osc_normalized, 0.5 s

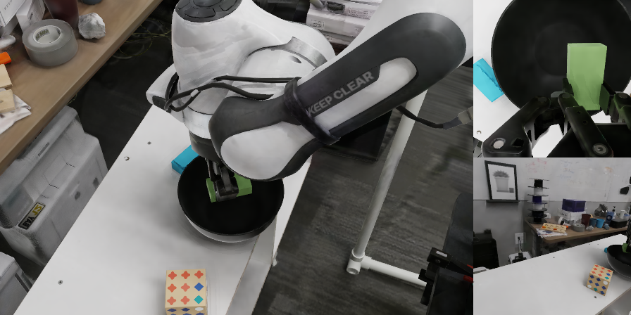R 558 28 106, 0 -3 -100, -65 76 -2, 32. Camera 324 435 790, 28 -54 -79, -89 -45 0

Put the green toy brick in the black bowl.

[-0.001, 0.006, 0.000, 0.004, 0.000, 0.001, 1.00]
